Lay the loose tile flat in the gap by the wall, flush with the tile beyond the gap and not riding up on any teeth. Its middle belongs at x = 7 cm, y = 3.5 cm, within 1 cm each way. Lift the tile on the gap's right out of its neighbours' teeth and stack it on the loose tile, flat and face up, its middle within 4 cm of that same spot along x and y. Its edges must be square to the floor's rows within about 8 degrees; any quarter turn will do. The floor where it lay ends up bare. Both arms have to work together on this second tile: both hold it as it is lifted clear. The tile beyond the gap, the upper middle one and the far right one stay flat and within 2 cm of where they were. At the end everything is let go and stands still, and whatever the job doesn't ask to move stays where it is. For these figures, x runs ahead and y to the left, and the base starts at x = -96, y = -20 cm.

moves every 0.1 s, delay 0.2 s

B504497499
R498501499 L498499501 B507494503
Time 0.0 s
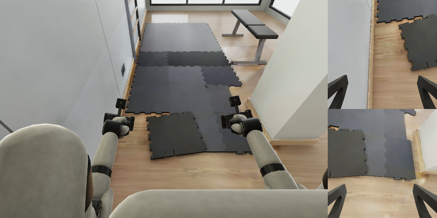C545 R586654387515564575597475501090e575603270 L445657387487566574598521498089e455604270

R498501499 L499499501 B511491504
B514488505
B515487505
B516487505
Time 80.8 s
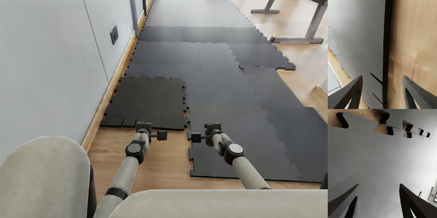C545 R554669379488564576490423563053e570608259 L477669380506564576495577436051e460609260

B488484498
B488484499
B489484499
B489484499
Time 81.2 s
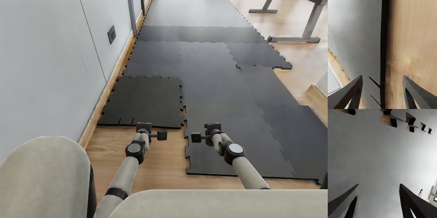C545 R554669379488564576490423563053e570608259 L477669380506564576495577436051e460609260

B489484498
B488484498
B488484498
B488483499
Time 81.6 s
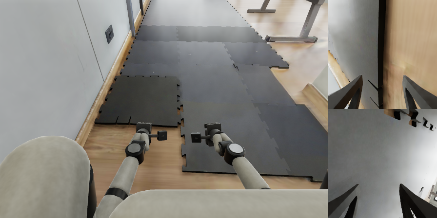C545 R554669379488564576490423563053e570608259 L477669380506564576495577436051e460609260

B488483499
B489483499
B489484498
B489484498
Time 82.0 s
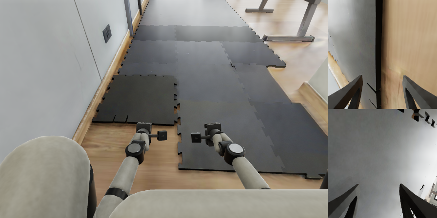C545 R554669379488564576490423563053e570608259 L477669380506564576495577436051e460609260

B488484498
B488484499
B488484499
B488484499
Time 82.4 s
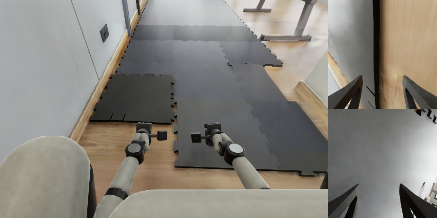C545 R554669379488564576490423563053e570608259 L477669380506564576495577436051e460609260

B489484498
B489484498
B489484499
B488484499
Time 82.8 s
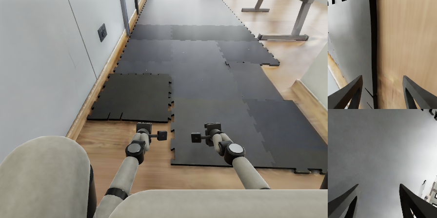C545 R554669379488564576490423563053e570608259 L477669380506564576495577436051e460609260

B488484499
B488484498
B488483498
B489483498
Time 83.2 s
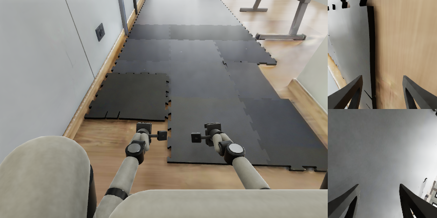C545 R554669379488564576490423563053e570608259 L477669380506564576495577436051e460609260

B489483499
B489484499
B488484499
B488484499
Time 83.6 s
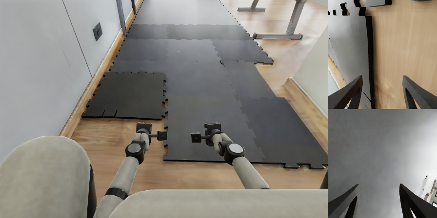C545 R554669379488564576490423563053e570608259 L477669380506564576495577436051e460609260

B488484498
B488484498
B489484498
B489484499
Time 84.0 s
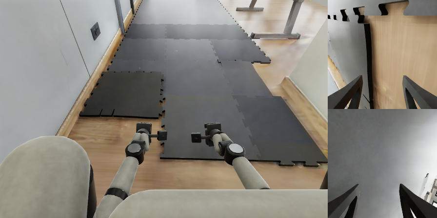C545 R554669379488564576490423563053e570608259 L477669380506564576495577436051e460609260

B489484499
B489484499
B488484498
B488484498
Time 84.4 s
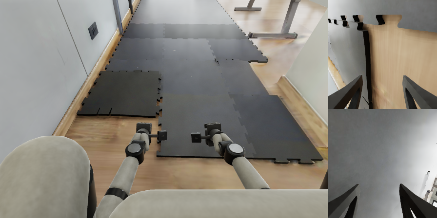C545 R554669379488564576490423563053e570608259 L477669380506564576495577436051e460609260

B488484498
B488483498
B489483499
B489483499
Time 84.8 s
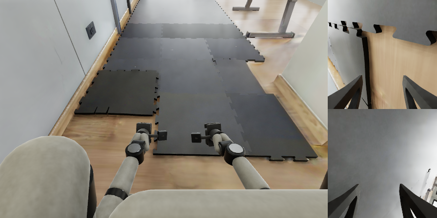C545 R554669379488564576490423563053e570608259 L477669380506564576495577436051e460609260

B489484499
B488484499
B488484498
B488484498
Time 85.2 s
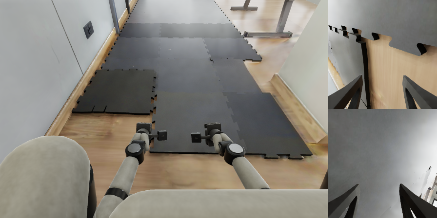C545 R554669379488564576490423563053e570608259 L477669380506564576495577436051e460609260

B488484499
B489484499
B489484498
B489484498
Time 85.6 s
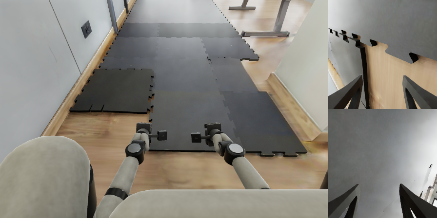C545 R554669379488564576490423563053e570608259 L477669380506564576495577436051e460609260

B489484499
B488484499
B488484499
B488484498
